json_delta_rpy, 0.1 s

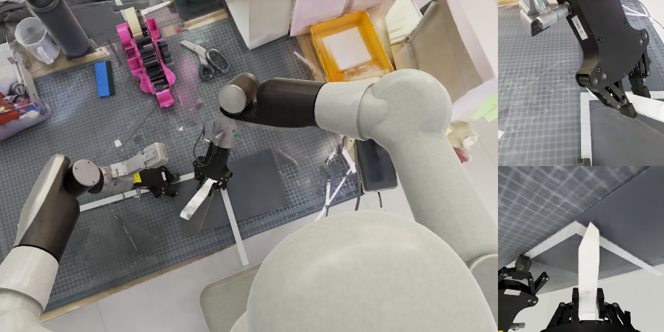R 372 87 67, -44 48 -76, -74 -68 1, 22. L 433 156 15, -2 -68 -73, -100 4 -1, 0. Camera 120 72 1071, 26 -9 -96, -33 -94 0

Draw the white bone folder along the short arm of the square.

{"right": {"position": {"x": -5.0, "y": 0.0, "z": -0.4}, "grip": 0.00}}
